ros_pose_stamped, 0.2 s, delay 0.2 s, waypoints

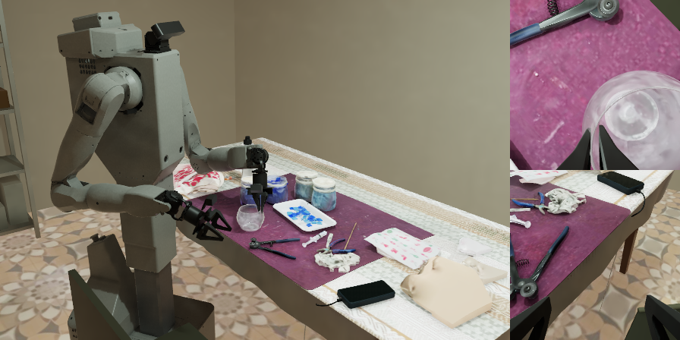R 443 -226 104, 91 4 -41, 4 -100 -1, 75. L 482 36 80, 14 -32 -94, -98 -20 -7, 6. Camera 1049 -1593 876, -32 88 -34, 94 34 0
right_pose: {position: {x: 0.4428, y: -0.2263, z: 0.1042}, orientation: {x: -0.839, y: -0.016, z: -0.544, w: 0.016}}
right_gripper: {position: 0.0753}
left_pose: {position: {x: 0.4816, y: 0.0360, z: 0.0801}, orientation: {x: 0.760, y: -0.626, z: 0.158, w: 0.082}}
left_gripper: {position: 0.0063}

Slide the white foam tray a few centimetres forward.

right_pose: {position: {x: 0.4717, y: -0.1542, z: 0.1163}, orientation: {x: -0.836, y: -0.256, z: -0.486, w: 0.017}}
right_gripper: {position: 0.0346}
left_pose: {position: {x: 0.4979, y: 0.0428, z: 0.1321}, orientation: {x: 0.757, y: -0.627, z: 0.164, w: 0.081}}
left_gripper: {position: 0.0000}
